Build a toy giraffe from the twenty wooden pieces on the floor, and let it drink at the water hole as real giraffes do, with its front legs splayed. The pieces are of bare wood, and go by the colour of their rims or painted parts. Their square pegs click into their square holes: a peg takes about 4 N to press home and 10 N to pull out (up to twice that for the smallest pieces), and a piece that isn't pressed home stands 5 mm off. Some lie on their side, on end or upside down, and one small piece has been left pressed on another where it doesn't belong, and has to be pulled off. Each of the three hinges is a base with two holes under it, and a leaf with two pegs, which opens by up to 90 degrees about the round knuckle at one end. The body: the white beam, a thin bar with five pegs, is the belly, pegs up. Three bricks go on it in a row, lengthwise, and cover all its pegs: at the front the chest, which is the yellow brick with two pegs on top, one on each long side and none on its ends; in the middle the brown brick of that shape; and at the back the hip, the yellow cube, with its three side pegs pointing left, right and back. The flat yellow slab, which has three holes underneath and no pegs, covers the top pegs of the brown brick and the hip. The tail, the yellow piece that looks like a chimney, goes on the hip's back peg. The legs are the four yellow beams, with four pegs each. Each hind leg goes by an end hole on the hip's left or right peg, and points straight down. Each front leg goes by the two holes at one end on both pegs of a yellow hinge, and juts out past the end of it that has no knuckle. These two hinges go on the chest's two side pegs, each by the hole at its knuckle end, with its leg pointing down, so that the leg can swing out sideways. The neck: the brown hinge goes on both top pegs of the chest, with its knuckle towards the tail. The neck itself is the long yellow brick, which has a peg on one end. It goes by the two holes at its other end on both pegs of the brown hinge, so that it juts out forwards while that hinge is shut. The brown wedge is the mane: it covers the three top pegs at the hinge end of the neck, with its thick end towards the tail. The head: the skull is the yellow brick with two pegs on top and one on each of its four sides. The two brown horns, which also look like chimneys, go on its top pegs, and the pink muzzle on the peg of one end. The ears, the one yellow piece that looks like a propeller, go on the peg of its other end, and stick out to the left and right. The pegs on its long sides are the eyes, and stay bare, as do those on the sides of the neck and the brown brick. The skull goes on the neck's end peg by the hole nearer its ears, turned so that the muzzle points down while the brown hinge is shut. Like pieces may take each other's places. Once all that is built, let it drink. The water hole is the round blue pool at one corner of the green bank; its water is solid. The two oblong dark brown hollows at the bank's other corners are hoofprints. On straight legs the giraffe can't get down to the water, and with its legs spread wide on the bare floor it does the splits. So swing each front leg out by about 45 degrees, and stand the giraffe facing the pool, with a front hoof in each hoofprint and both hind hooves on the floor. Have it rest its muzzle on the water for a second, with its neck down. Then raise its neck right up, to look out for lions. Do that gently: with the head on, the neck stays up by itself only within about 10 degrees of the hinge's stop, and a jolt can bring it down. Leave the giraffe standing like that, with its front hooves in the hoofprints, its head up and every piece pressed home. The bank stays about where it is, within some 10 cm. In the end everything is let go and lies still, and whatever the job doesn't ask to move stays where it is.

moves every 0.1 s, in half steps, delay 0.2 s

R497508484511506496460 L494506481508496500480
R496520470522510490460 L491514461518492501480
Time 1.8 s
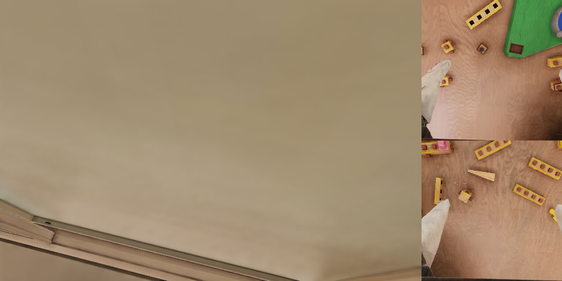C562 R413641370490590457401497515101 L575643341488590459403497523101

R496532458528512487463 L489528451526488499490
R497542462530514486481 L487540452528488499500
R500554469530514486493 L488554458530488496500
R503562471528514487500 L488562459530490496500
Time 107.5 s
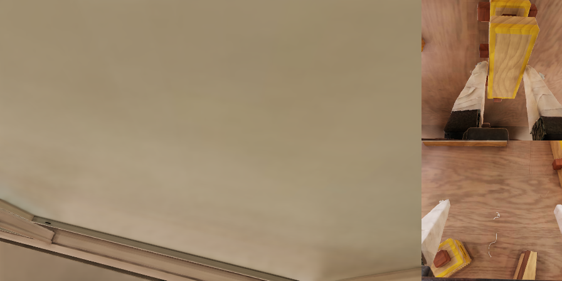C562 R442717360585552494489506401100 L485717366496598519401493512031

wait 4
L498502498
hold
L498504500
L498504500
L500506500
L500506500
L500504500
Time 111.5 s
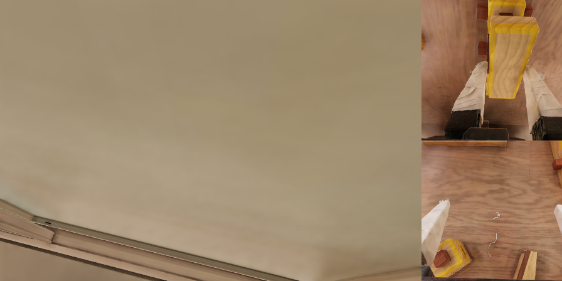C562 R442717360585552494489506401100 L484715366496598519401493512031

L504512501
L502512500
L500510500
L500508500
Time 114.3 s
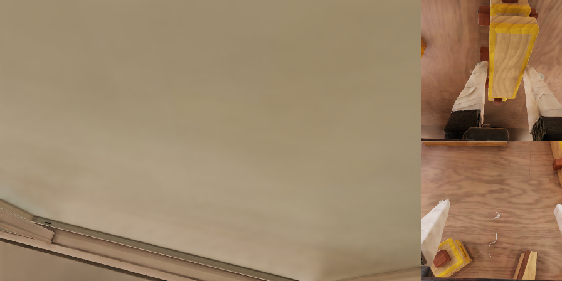C562 R442717360585552494489506401100 L485718366497598518401495513031

hold
L500504500
L500506500
L500510500
L500506500
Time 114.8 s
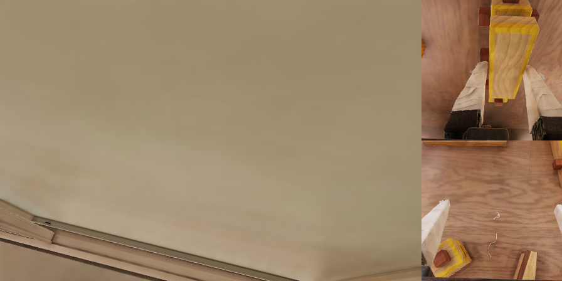C562 R442717360585552494489506401100 L485719366497598519401495513031

hold
hold
hold
L504508499
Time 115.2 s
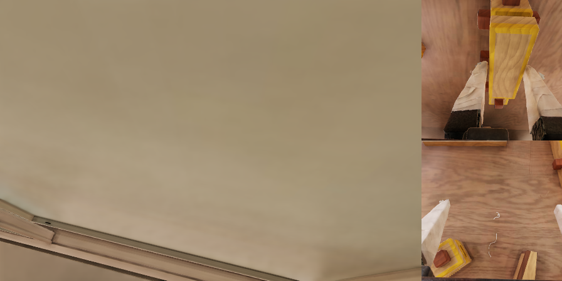C562 R442717360585552494489506401100 L485719366497598519401495513031

L506514499
L508518499500498498490
L512522500
L514524499
L516528499499498496490
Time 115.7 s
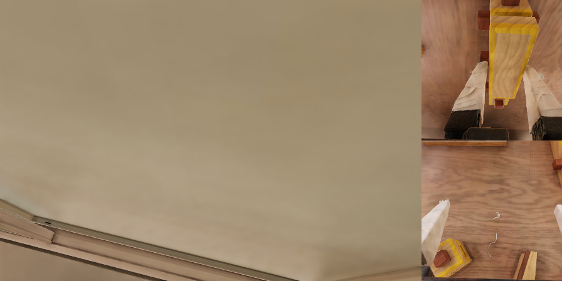C562 R442717360585552494489506401100 L485720366497598519401494513031

L518530499497498494490
L518530499497498494490
L518530499
L518530499
L518530499
L518530499
L518530499
L518530499
L518530499
L518530499
L518530499
L518530499
L518530499
L518530499
L518530499
L520532498495496493490
L522534498492494491490
L520534498494494491490
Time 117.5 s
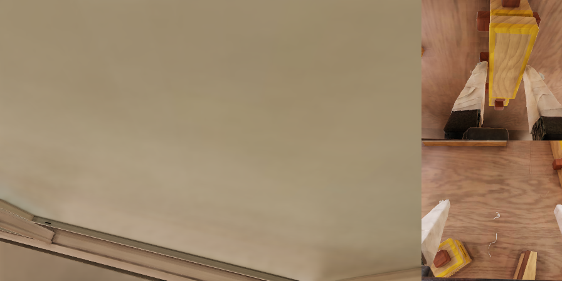C562 R442717360585552494489506401100 L485720366497598519401494513031

L520532498497496493490
L520528496503498493490
L519526494509496494490
L519526494507496495490
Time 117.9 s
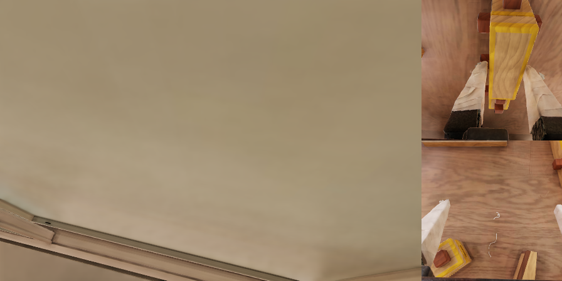C562 R442717360585552494489506401100 L485721366498599517401496513031

L519526494503496495490
L518526499497496494490
L519524503495498495490
L517524503495498497490
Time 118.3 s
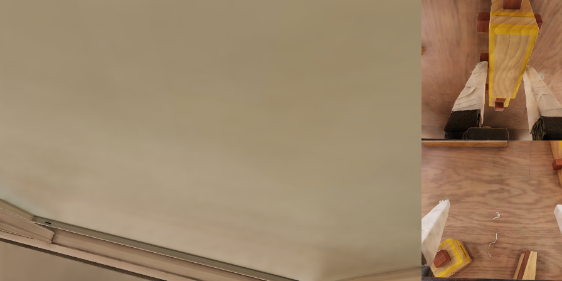C562 R442717360585552494489506401100 L485721366499598520401496513031

L517524503
L519524503
L519524503
L516524501
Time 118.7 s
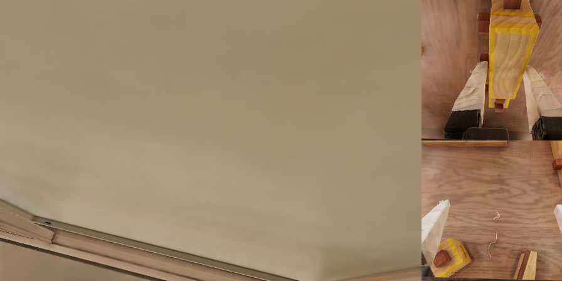C562 R442717360585552494489506401100 L485721366498598519401496513031

L516524501
L516524501
L519524503
L519524503
L519524503
L518524501
L516524501
L516524501
L519524503
L508512500500498498519
L500500500500500500519
L499482496500500500515
L497462493
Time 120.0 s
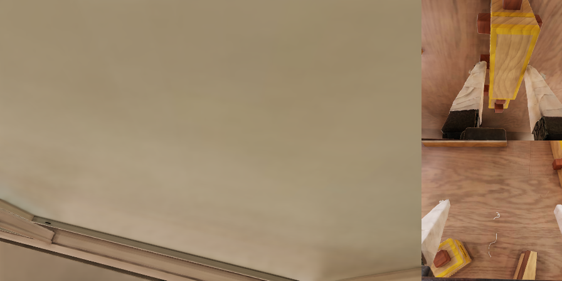C562 R442717360585552494489506401100 L485722366498598518401496512040

L503442483498502500500
L514434479498504500500
L546456463498512500500
L575482445496520501500
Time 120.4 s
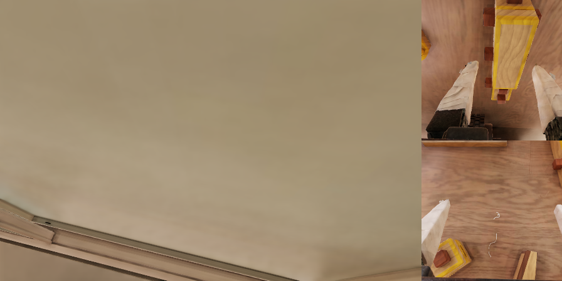C562 R442717360585552494489506401100 L486716365499598518401496514048

L596500435496524499500
L603504434495524497500
L600500436496524499500
L600500438498526498500
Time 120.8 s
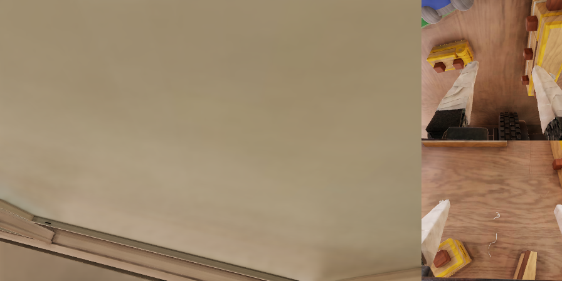C562 R442717360585552494489506401100 L500713357501599517405496531048

L602500438498526498500
L600500438496524499500
L603502440496524499500
L601502440498526498500
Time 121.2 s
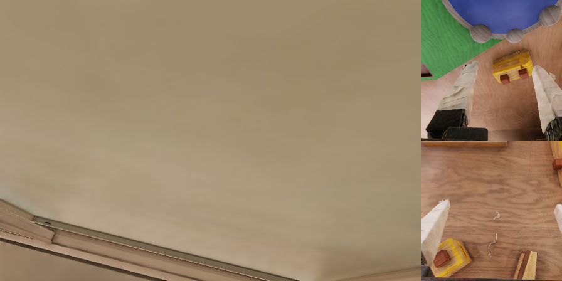C562 R442717360585552494489506401100 L519714346505599515414497551048

L603502440497526496500
L601500440495524497500
L603500442495524497500
L603502442497526496500
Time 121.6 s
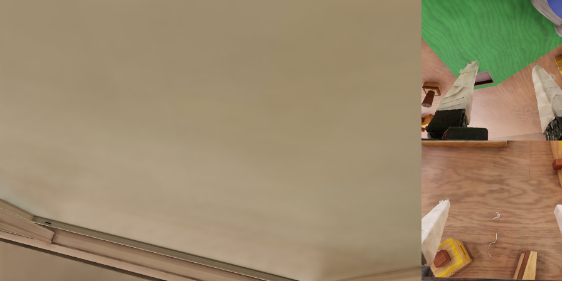C562 R442717360585552494489506401100 L538716336508599513427497568048

L603502442497526496500
L601504440497524496500
L603502442499524494500
L603504442499526494500
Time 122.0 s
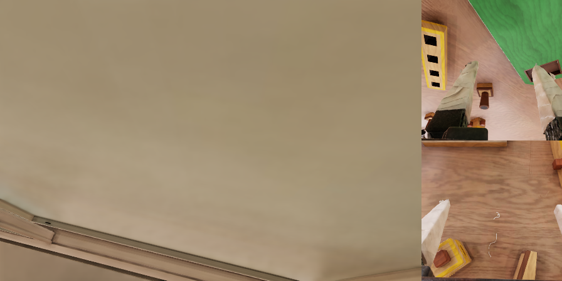C562 R442717360585552494489506401100 L558717325511599510443498582048

L587512453499522494500
L573520464499516496500
L542524484500508498500
L520526498
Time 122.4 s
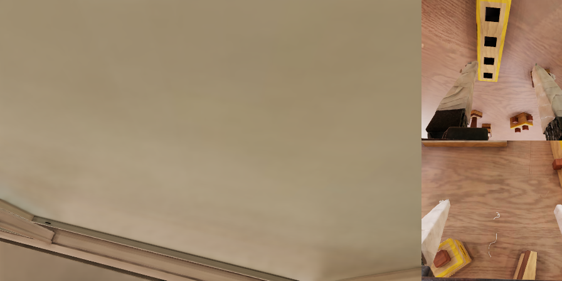C562 R442717360585552494489506401100 L576719315515599507459500591048

L505518503
L500508502
hold
hold
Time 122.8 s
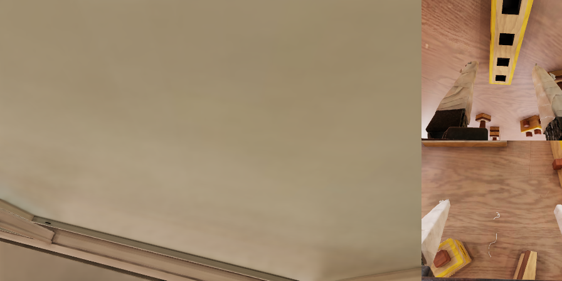C562 R442717360585552494489506401100 L580723314517598507461500592048

hold
L494514499
L491524498500502502500
L492524501
L499522504
L501520504
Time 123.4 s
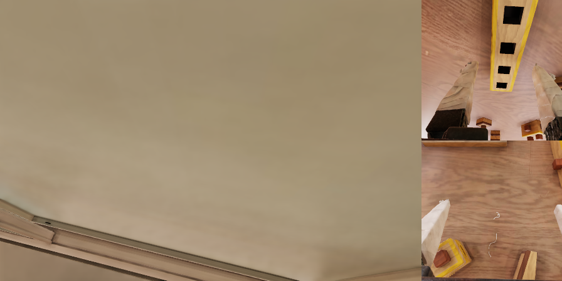C562 R442717360585552494489506401100 L580725313516599506461500592048

L502518502
L502516502
L502514502
L502514502
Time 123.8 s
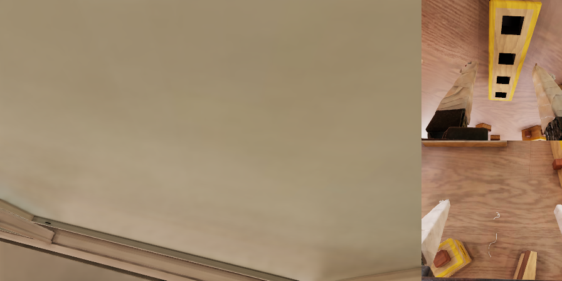C562 R442717360585552494489506401100 L580729313516599507462500592048

L504514501
L502510502
L502504502500500498460
L502500500500500498460
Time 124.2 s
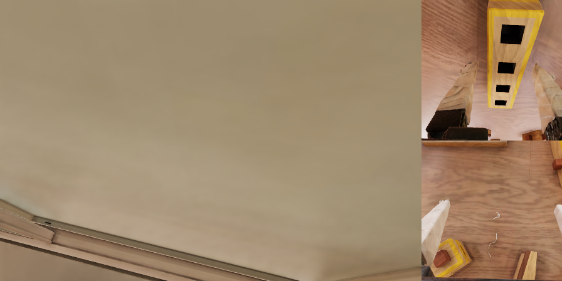C562 R442717360585552494489506401100 L580731314515599507462499592048

L500500500500498500466
L502500500500498500469
L502500500500500500469
L500500500500500500469
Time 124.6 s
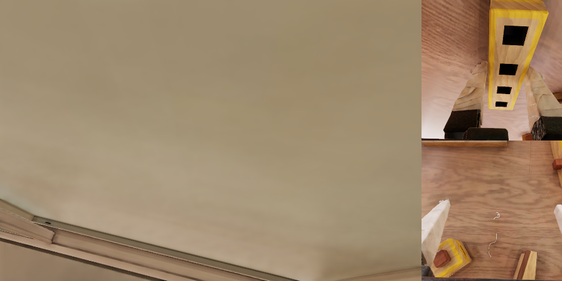C562 R442717360585552494489506401100 L580731314515599507462499592031

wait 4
R517484493509504494460 L500482500
R534470485518510488460 L500464500
R560446472529516480463 L481446506503500507490
R577428467538520475482 L461436509505500515490
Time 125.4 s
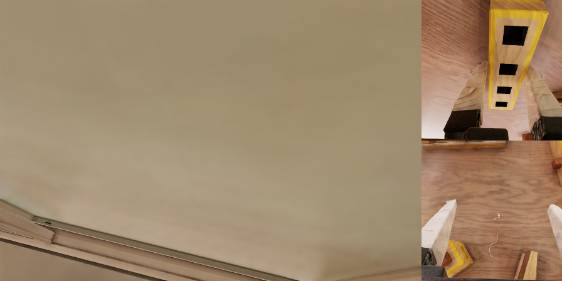C562 R443716360586551494487511402077 L580730314515599507462499592031

R585420464540520472493 L431442521509498529490
R583420464540518474500 L406454530516498540490
R583420464540516474500 L395462538518498543490
R583420464540514474500 L396464542518498543490
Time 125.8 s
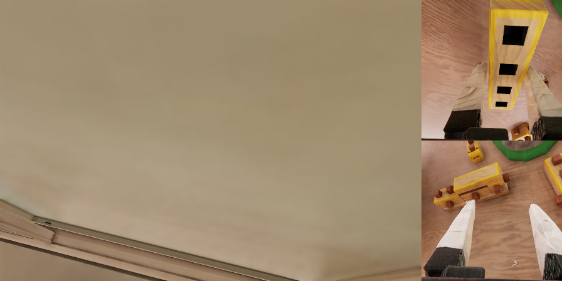C562 R457703354592538494476543413050 L571721317501599513462488592031

R578434469532510478500 L397466546521498545490
R572448474525506481500 L397470550521498545490
R552474486514504489500 L399470546519498545490
R538494495 L397470546519498545490
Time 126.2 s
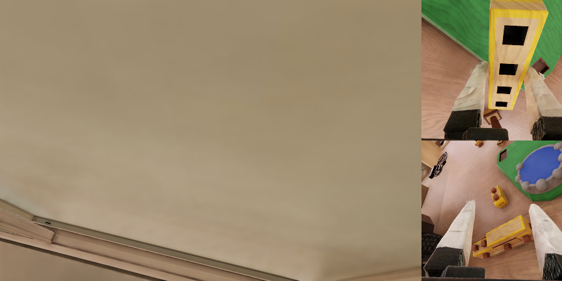C562 R473690347597524493478570432050 L550714325470592525467465588031

R518502501 L397472548519498545490
R507504505 L395472548519498545490
R504502501 L397472550519498545490
L397472550519498545490
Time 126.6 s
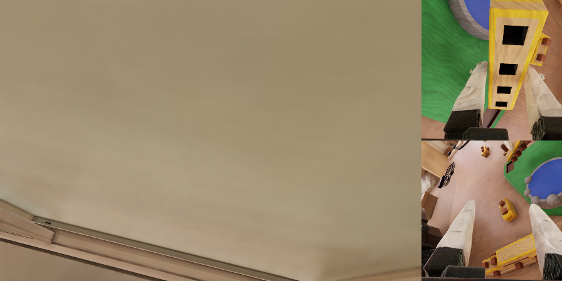C562 R478687346597521493479573434050 L529708334442573535480445582031

L397474550519498545490
L398474552519498545490
L398474552519498545490
L399474556519498545490
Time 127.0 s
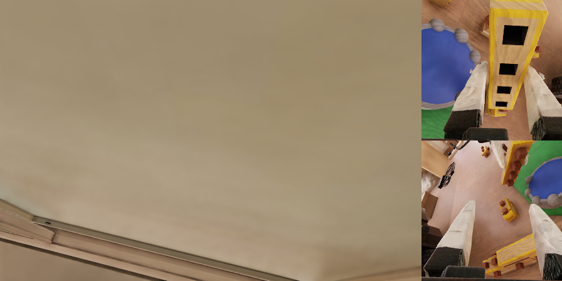C562 R479687346597521493479573435050 L509701341421546540498433574031

L419482548515498536490
L438488540511500526490
L468496524507500513490
L490500512
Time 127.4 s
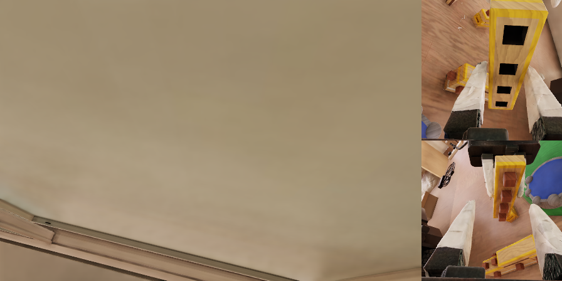C562 R479688346597521493479573435050 L491696349411518542517427567031

L499498506
hold
hold
hold
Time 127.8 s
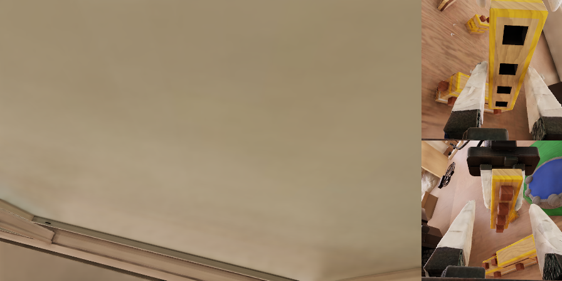C562 R479688346597521493479573435050 L489696351410515542519427566031

R510508500500498502500
R521516502501498504500
R517512505
R517508505
R518506499
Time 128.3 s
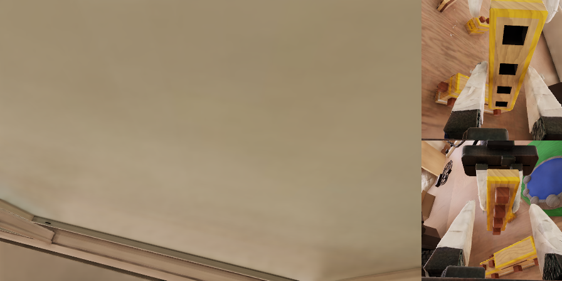C562 R481689346597523493479572434050 L488696351410514542519427566031

R520504498
R512502500
R510502500
R512502500
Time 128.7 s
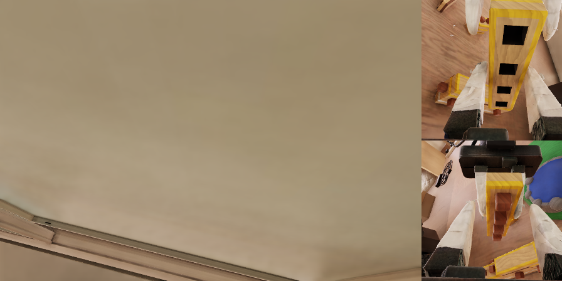C562 R484690346597523494479573435050 L488696351410514542519427566031

R514502499
R514504501
R510504500
R504502501500500500460
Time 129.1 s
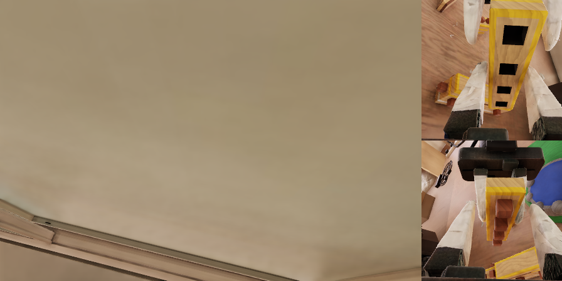C562 R487691345597523494479573435050 L488696351410514542519427565031

R500500500500500500460
R500500500500500500465
R500500500500500502470
R500500500500500502470
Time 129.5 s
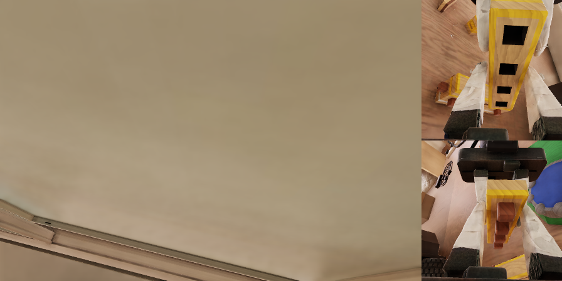C562 R488691346597523494479573435031 L488696351410514542519427566031

R500500500500500500470
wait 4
L500500500500500500519
L500500500500500500519
R505504505511502504490 L515498491500500500515
R510508510524504508490 L534500483
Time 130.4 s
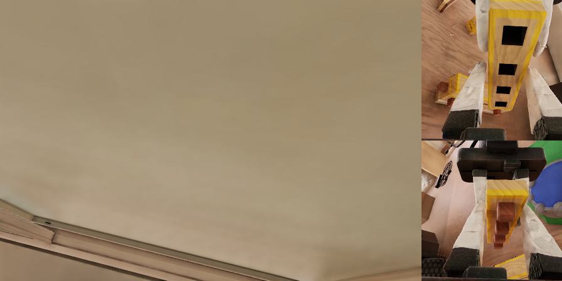C562 R488691346597523494479573435031 L488696351410514542519427565040

R521512516537510513490 L558498473
R525516524548514519490 L575496467
R528518529553516521490 L581502499506502491500
R532514529552518519490 L583512531510504488500
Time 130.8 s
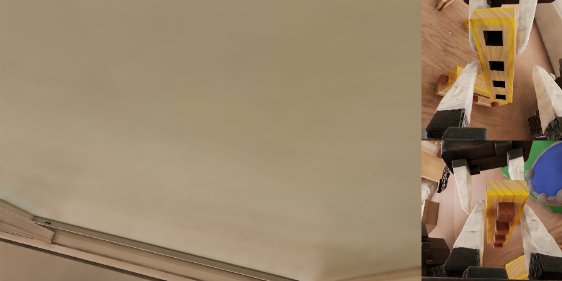C562 R490694346594533493468582453031 L495694349410512543521427565048

R533514526548520517490 L585518563516506487500
R533514526546522518490 L586524579519506482500
R531516527546524518490 L590526587519506482500
R531516527546526518490 L590526587517506484500
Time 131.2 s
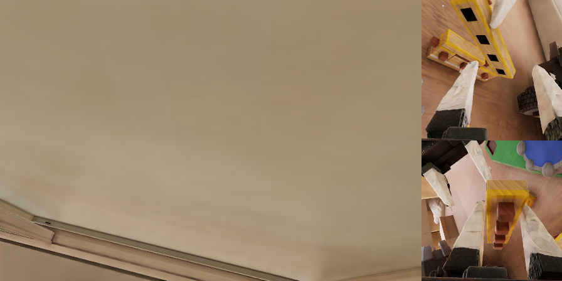C562 R495699350586550494450586492031 L510696355412515546519423560048

R533516526545528520490 L592524586515506485500
R535514524543528520490 L592520586513504485500
R535514526542530518490 L593514584513500483500
R535516524540534519490 L593508584513500483500
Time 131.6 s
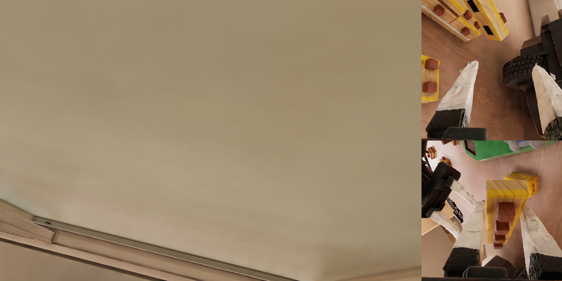C562 R500703355576565496440573532031 L527700370416518551515417554048

R535518524536536520490 L599518563508498478500
R536516528536536520490 L604530543507494472500
R536516528534538520490 L610542524502490467500
R535518526532538520490 L613546517502490465500
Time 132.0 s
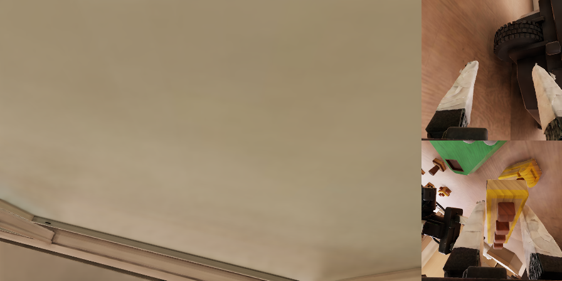C562 R506707359564577497444549567031 L544703383418525551506414551048

R537518526530540521490 L617540517500490465500
R537518524528542521490 L617534519500490465500
R537516526526542521490 L619524524500488465500
R535518526524544522490 L617518527500488465500
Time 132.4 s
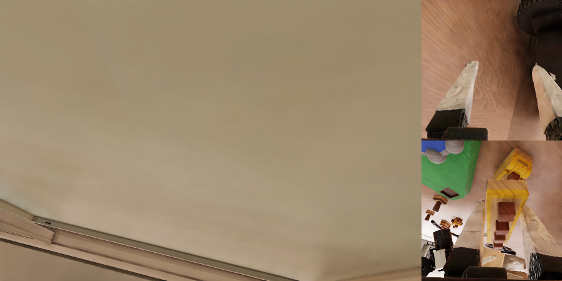C562 R511711363549587499464521591031 L566710385422543545484416552048

R533522522520536519490 L618506533501486463500
R530528519515528513490 L617498537500486465500
R516532511507516507490 L616498523496490466500
R505532507503504504490 L613504507494492467500
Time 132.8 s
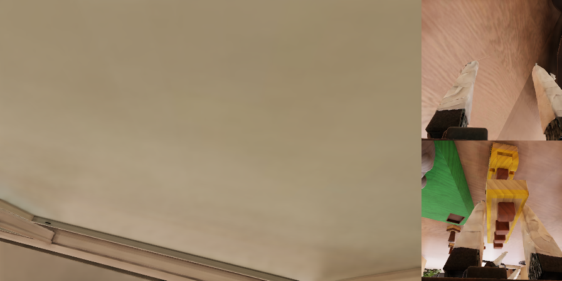C562 R516715366535594501492502600031 L588713390430561538461423551048

R501520504 L611512475486500468500
R498510502 L613518454480506469500
L614514444478510470500
L617508443480510469500
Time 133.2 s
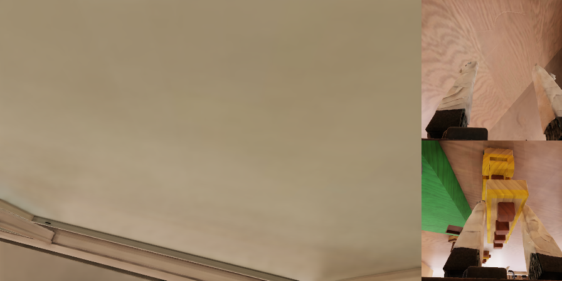C562 R518719367533594501496500600031 L609714389443576531444437553048

L618496445482510469500
L618490445482510469500
L616490446482512469500
L616492446482514469500
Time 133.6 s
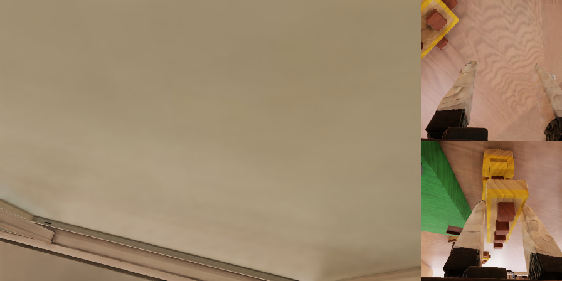C562 R518719367533595501496500600031 L630715379460589523437455564048

L614504446480518471500
L613512450481522473500
L612514448481524473500
L610510447481522473500
